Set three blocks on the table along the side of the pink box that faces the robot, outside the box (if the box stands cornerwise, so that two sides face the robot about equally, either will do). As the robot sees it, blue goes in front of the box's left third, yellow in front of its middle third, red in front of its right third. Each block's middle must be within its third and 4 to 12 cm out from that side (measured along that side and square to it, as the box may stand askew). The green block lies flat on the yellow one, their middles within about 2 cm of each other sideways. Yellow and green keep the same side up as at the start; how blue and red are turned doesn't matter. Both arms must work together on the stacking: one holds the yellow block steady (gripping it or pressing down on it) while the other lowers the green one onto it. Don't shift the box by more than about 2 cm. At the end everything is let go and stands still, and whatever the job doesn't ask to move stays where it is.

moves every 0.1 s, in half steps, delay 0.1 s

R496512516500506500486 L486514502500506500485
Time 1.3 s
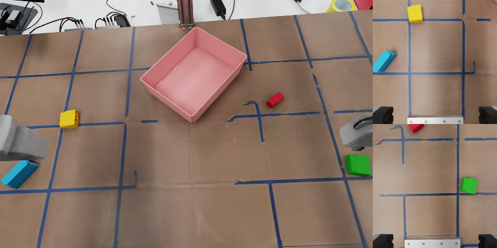C565 R594622289501600496600500502078e593534177 L404622283500600498600500503079e409534170

R491524530500510500486 L472528505500510500486
R485542550500518500500 L452548509500516500500
R479558566498522500506 L436566511500520500506
R475568576496526500500 L428578509500524500500
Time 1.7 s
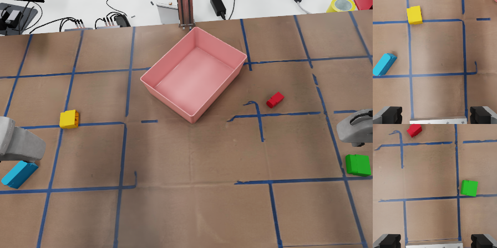C565 R593624292501600498600499497064e593532180 L401624284500600499600500499063e408533172

R474572582496526500500 L426582509498524502500
R476574586496528500500 L428582511498526502500
R476574586496528500500 L430580511498526502500
R478574586496528502500 L430580513498526502500
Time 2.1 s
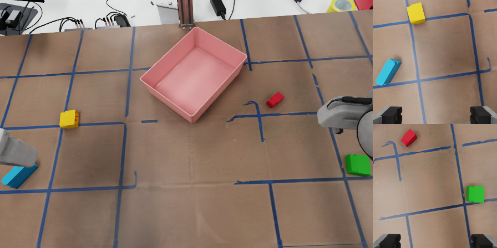C565 R590632302501600499599499485064e592529195 L391634286501600499599499488063e407531180

R478574586496528502500 L428580511500526502500
R478574586496528502500 L428580511500526502500
R478574586496528502500 L428580511498526502500
R476574588496528502500 L428580511498526502500
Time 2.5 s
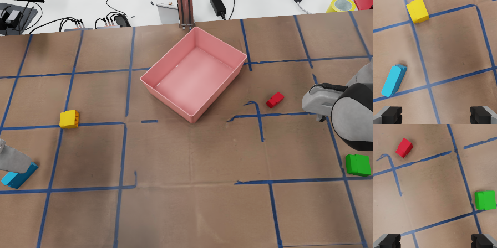C565 R587641312501600499596499472064e591528212 L381644288501600500597499476063e404528191

R476574588496528502500 L426578513498528502500
R476576588498528500500 L424578515498528504500
R478576586498528500500 L424578517498526504500
R478578586498528500500 L426578519498526502500
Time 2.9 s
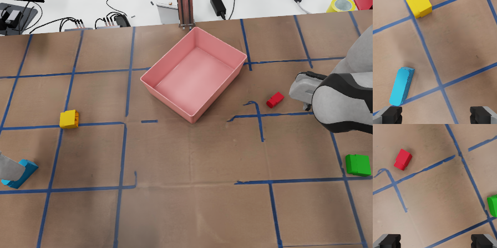C565 R584649323500600499591500460064e591530227 L372654288501600501593500464063e401528204

R478578586498526498500 L428580519498526502500
R478578586498526498500 L428582519498524500500
R476578586498526498500 L430584519498524502500
R474578586500526498500 L434586519498524502500
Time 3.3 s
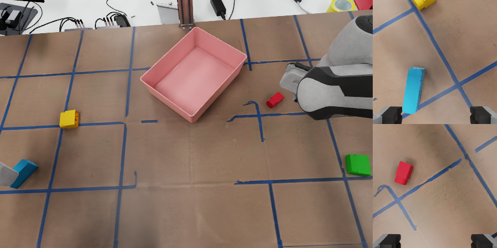C565 R581658333499600499585500447064e591535241 L362664290501600501588500453063e398530218

R476578588500526498500 L438586517496524502500
R478580588500526496500 L448582515496520502500
R480580588500526496500 L458576513498516502500
R482582586500526496500 L472564511498510502500
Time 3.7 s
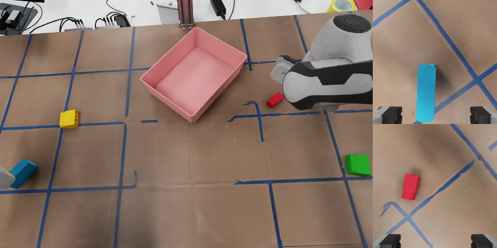C565 R577666344498600499577501437064e589541254 L354674291500600500583500444063e395534232

R482582584500524496500 L482554510500506500500
R489566564500518496500 L490538508
R491564556500516496500 L494526506
R493558550500516496500 L494516504
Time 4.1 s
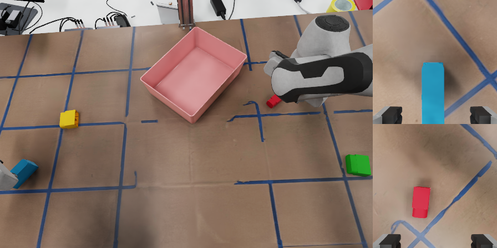C565 R575675353498600499570500429064e588549264 L352680292500600500581500441063e393538240

R493554546502514496500 L496510504
R493544536502510496500 L496510504
R495542530502508498500 L496510502
R496540526500508498500 L498510502
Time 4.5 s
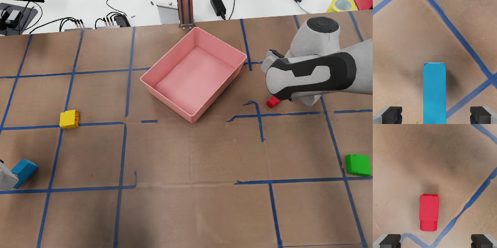C565 R574680358499600499566500425064e586554268 L351681293500600500581500441063e393538241

R498538522500506498500 L498508500
R498538522500506498500 L498504500
R498534518500506498500
R498534516
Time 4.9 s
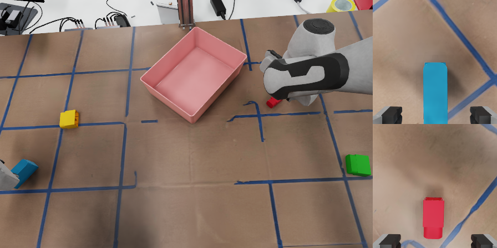C565 R573683359499600499564500423064e586557271 L351682293500600500580500441063e392539242

R498534514
R498534512
R498530512
R498526510
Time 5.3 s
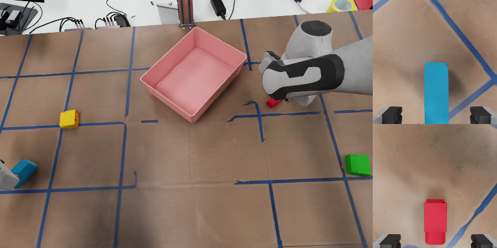C565 R573686360499600499563500423064e586559272 L351682293500600500580500441063e392539242

R498520510
R498518510
R498516508
R500516508
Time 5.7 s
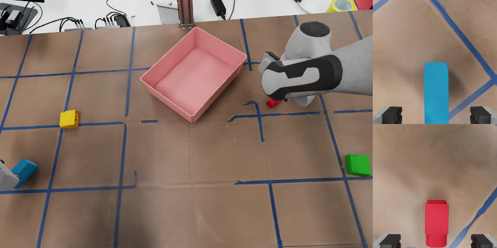C565 R573687361499600499563500423064e586560273 L351682293500600500580500441063e392539242

R500516506
R500512504
R500508504
hold
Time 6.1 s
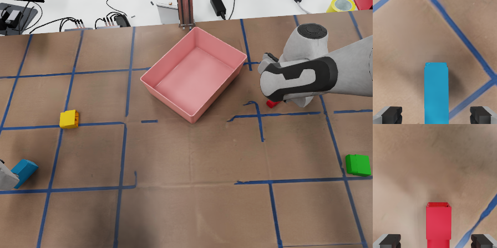C565 R573689361500600499563500422064e585561274 L351682293500600500580500441063e392539242

hold
R500496500
R500496498
R500496496
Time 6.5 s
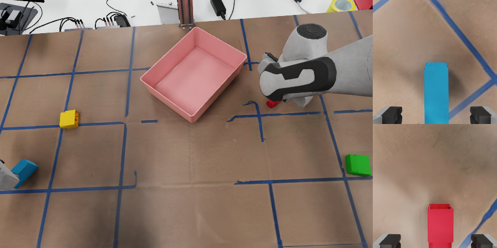C565 R573689362500600499562500422064e585562274 L351682293500600500580500441063e392539242

R500498496
R500498496
R500498496
R500498496
R500498496
R500498496
R500498496
R500498496
R500498496
R500498496
R500498496
R500498496
R500496496
R500496498
R500496498
R500496498
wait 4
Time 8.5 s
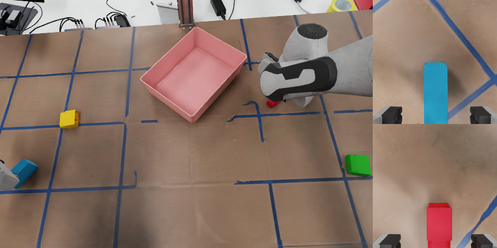C565 R573689361500600499562500422064e585561274 L351682293500600500580500441063e392539242

hold
R498518498 L498522506
R498532498 L494542510
R498532500 L494544510
R498540504 L492556512
R498544508 L492558514
R498546512 L492558516
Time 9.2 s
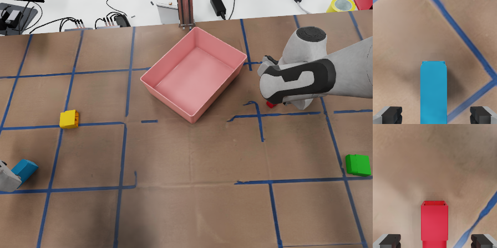C565 R573691360500600498562499422064e585562274 L351685292501600500581499441063e391541244

R498544512 L492554516
R498536514 L492542516
R498532514 L494538514
R498530514 L496534512
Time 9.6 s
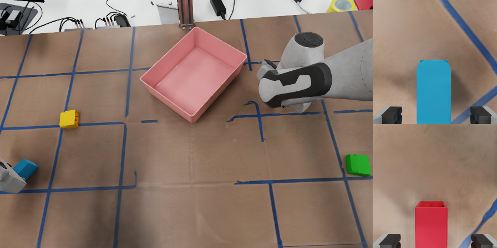C565 R573694359500600498562498422064e584564276 L351690292501600500581499441063e388544248

R498530512 L498534510
R498532510 L498536508
R498532508 L500536506
R498528510 L498532508
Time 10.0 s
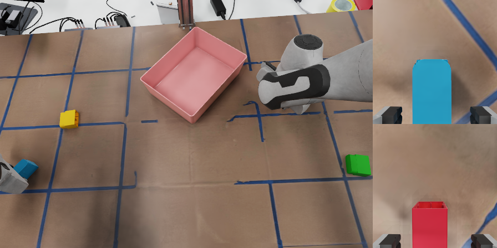C565 R573696358500600498562498422064e584565276 L351693291501600500581499441063e387545249

R498524510 L498526510
R498520512 L496522512
R498518512 L496518514
R500518512 L496518514
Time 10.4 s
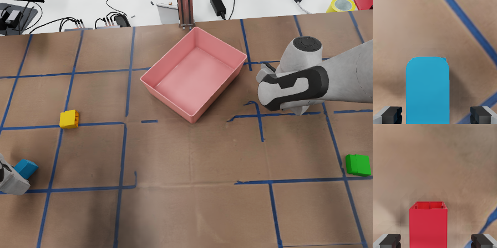C565 R573697358500600498562498422064e584565277 L352694291501600499581499441063e387546251

R500518512 L496518514
R500516510504500500460 L496518510500500502460
R500514510502500500460 L496514508500500502460
R500508510502500500460 L498508504500498502460
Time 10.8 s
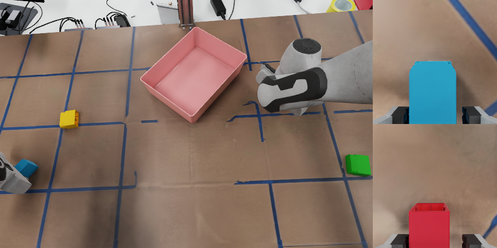C565 R573699358500600499562500422039e584566277 L351695292500600500581500441039e386547252

R500502508500500498471 L500502502500498500471
R500504506500500498471 L502498500500498500471
R500504502500500498471 L502498498500500500471
hold
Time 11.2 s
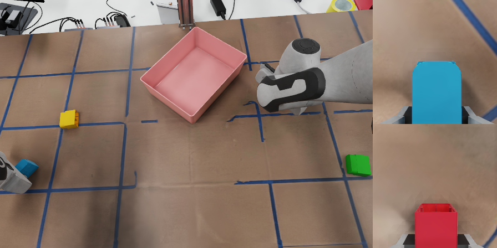C565 R573699360500600500562500422030e584567277 L351696292500600500581500441030e386548252

hold
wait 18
R500482498 L502478500
R500462498 L502456500
R494434490498496500490 L516436512500504500490
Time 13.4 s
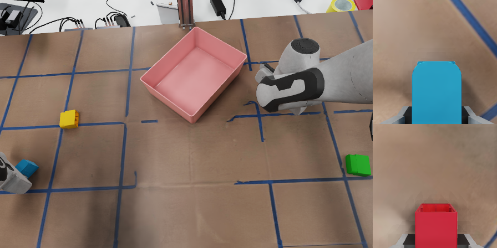C565 R573699360500600500563500422030e583567277 L351695292500600500581500441030e387547252

R488408482498492500490 L530422523498506500490
R473394463498486500490 L551430535498508498490
R461392443498482500490 L567442543498510498490
R451408419496480500490 L575462547498510498490
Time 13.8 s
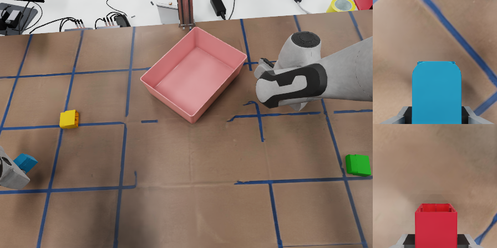C565 R570692361500600501565501424030e583563275 L356687296499600501577501437030e392542247

R446424405496478500490 L575476547496510498490
R444442397496476500490 L573488547496510500490
R444454397498476498490 L569492549496510500490
R446464399500476498490 L569494555496510500490
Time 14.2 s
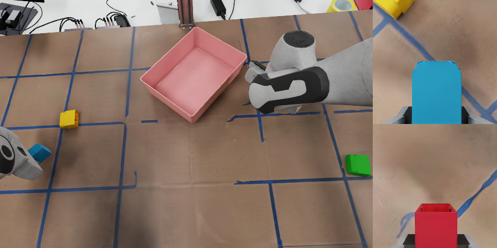C565 R561685352499600500571500430030e580556269 L368684303500600502572501431030e398540246

R446470401502478498490 L569496561496510500490
R446474403502478500490 L569496565496510500490
R446476405502478500490 L569500565496510500490
R444474409502478500490 L569504567496512500490
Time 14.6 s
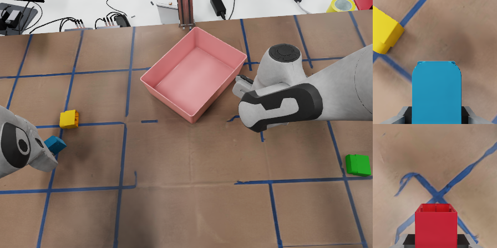C565 R551685340500600498578499437030e577552264 L380683310500600502567502426030e403540247

R444474411504478498490 L569508567494512500490
R440474415504480498490 L569510567494510500490
R437476419504480498490 L569510569494510502490
R433476423504482500490 L569512569494510502490
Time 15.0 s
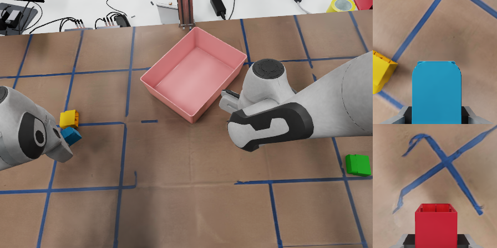C565 R541686330500600498584499446030e573550261 L392682318501600502561501421030e407541249

R431478429504482500490 L569512569494510502490
R429478437504482500490 L569512571496510502490
R425480443504482500490 L569512571496512502490
R423480453504482500490 L569512571496512502490
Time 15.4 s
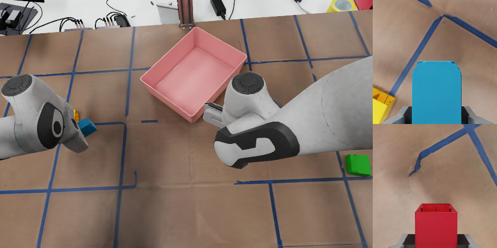C565 R528687321500600498589499454030e569549258 L404682326501600502555501416030e411544252

R419484460504482500490 L569512571494512504490
R416486476504482500490 L569512571494510504490
R412490488504482500490 L569510571494510504490
R410496502502482498490 L571512573496510504490
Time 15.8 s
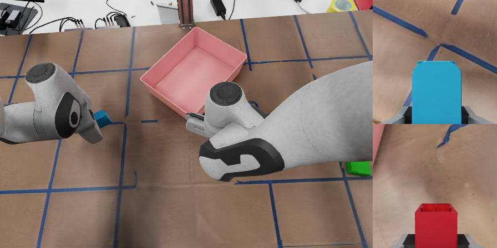C565 R515686316499600499593501463030e564550256 L416682334502600502548501412030e415547255

R410500510500482498490 L571512573496510504490
R410502518500482496490 L571512573496510504490
R408504522500480496490 L569514573496510504490
R408506524500480496490 L569516573496512504490
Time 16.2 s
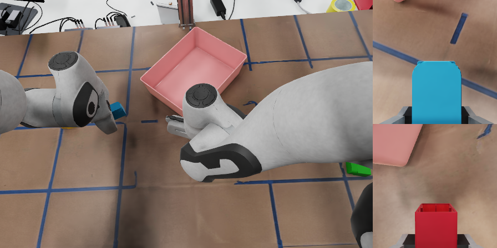C565 R502686317499600500596501471030e558554258 L428682342502600502541501409030e418550258

R407510526498480496490 L569520573496512504490
R416518524498480496490 L565530571496510506490
R426522525500480498490 L555538565496508506490
R446520521500484498490 L539538555496506506490
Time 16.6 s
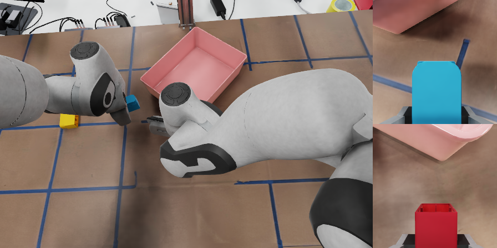C565 R488689319499600500598501479030e553561260 L439683349502600502534501406030e422555262

R462522517500486498490 L525542544496502506490
R472520513500488498490 L515542536496500504490
R478516512500490498490 L509540532
R484512510500492498490 L504536526
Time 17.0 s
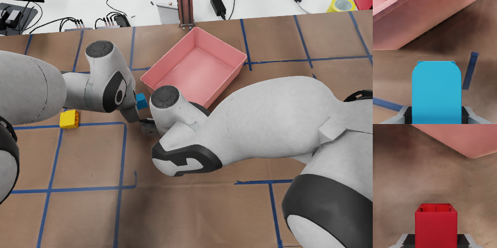C565 R482695321499600500599501483030e549567263 L444688353502600501531500405030e424561266

R490508508500494498490 L502532524
R494504508500494498490 L500530522
R496496506500494498490 L498522520
R496494506500494498490 L498520520
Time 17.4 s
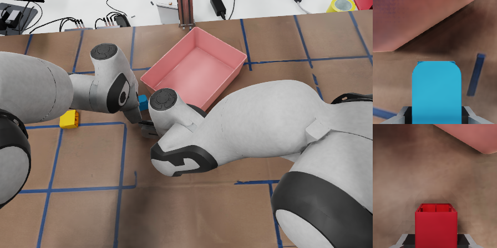C565 R481699321499600499599501484030e547571264 L445692354502600500530500405030e425564268

R498496504502494498490 L498520520
R498498504500494498490 L498518518
R500500502500494498490 L498518518
R500502502 L498516518
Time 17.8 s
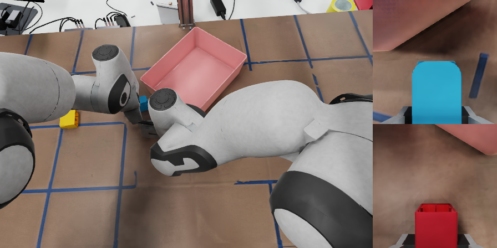C565 R481699322499600499599501484030e547571264 L445694354502600500530499405030e425565269

R500504502 L498516520
L496512520
L496512520
L496510518
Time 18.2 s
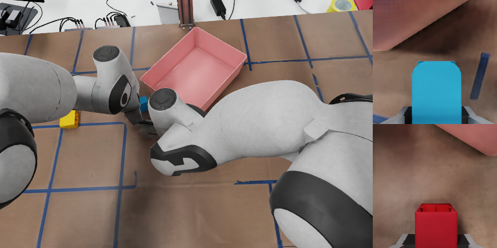C565 R480699322499600500599501484030e547571264 L445695354502600499530499405030e425566269

L496510518
L496508518
L496508518
L496508516
L498508512
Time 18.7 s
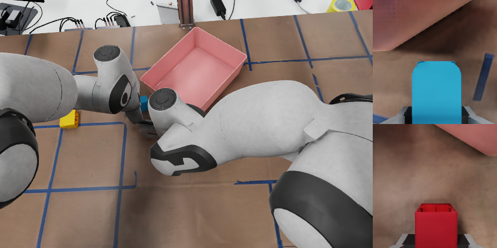C565 R480699322499600500599501484030e547571264 L445695355501600500531500405030e426566270

L498504506
hold
hold
L500496498
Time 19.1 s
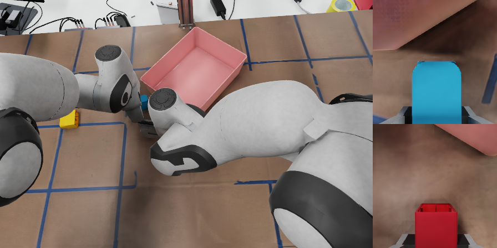C565 R480699322499600500599501484030e547571264 L444696357500600500532500405030e425568271

L500496496
L500496496
L500498496
L500496498
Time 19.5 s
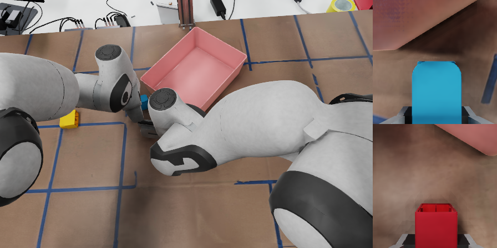C565 R480699322499600500599501484030e547571264 L444696357500600500532500405030e425568271

hold
hold
hold
hold
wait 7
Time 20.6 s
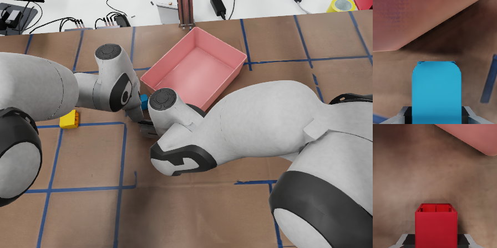C565 R480699322499600500599501484030e547571264 L444696357500600500532500405030e425568271

hold
R500498502500494498529 L500496496500502500529
R500492502500494498529 L500488496500502500529
R500478502500494498528 L500476496500502500528
R500460502500496498507 L498464496500500500508
R514434500500490496517 L498452496
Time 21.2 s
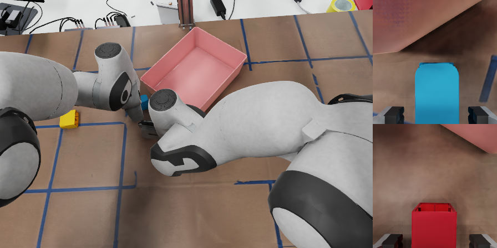C565 R481700322499600499599501484060e547572265 L445694357500600500531500405059e425567270

R530412497498484496519 L496444494
R558410489496478494511 L496446492502490502500
R584414482496472494500 L494450490506478502500
R606430474494470494500 L492458488508466504521
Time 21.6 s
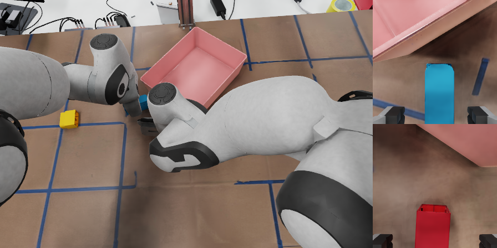C565 R483694323500600499600500490078e549568264 L445686358501600500534500406058e425563268

R617444468494468494500 L490462488512456504521
R619454462492466494500 L488464490514450506512
R617458462494466494500 L488464492516448506500
R613460460494466494500 L486466492518448504500
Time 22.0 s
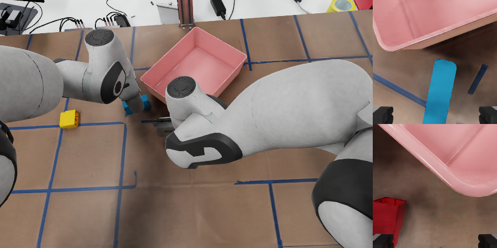C565 R497691322503600496600497504077e557561263 L443680357498600504553504415079e426558264

R611460462496466496500 L482468492520448504500
R609460462496466496500 L478470492520446504500
R609460464496466498500 L474472490520446504500
R607460464498466498500 L470476489520446504500
